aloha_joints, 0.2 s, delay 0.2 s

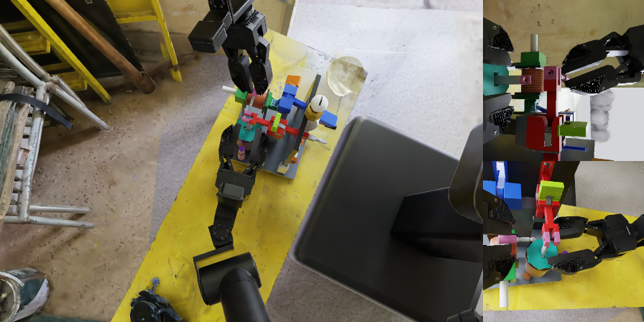R joints -87 -25 93 -82 -40 49 71, 421 -16 214, -40 36 -84, 92 11 -39, 11. L joints 128 132 73 -72 60 -48 -32, 400 58 143, 21 -97 -12, -98 -21 -2, 35. Camera 314 268 913, 9 -18 -98, -90 -44 0
[2.229, 2.304, 1.275, -1.258, 1.052, -0.835, -0.564, 0.43, -1.517, -0.429, 1.624, -1.429, -0.700, 0.852, 1.246, 0.14]

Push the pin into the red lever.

[2.224, 2.308, 1.273, -1.265, 1.042, -0.821, -0.550, 0.00, -1.517, -0.429, 1.624, -1.429, -0.700, 0.852, 1.246, 0.00]
